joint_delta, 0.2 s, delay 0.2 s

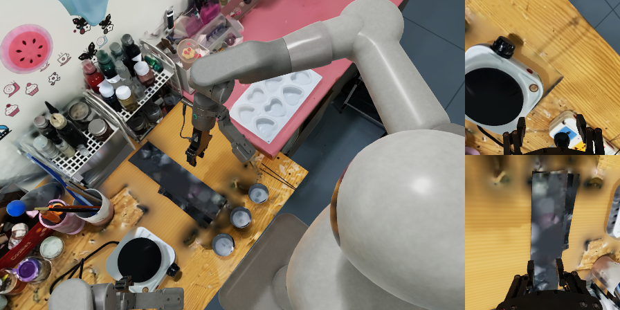R joints 96 30 -104 -85 -4 -43 56, 435 -21 110, -2 32 -95, -14 94 32, 29. L joints -122 77 131 -113 0 -13 -78, 320 345 92, 0 0 -100, -70 71 0, 69. Camera 144 181 939, 25 -30 -92, -77 -64 0

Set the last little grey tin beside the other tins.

done
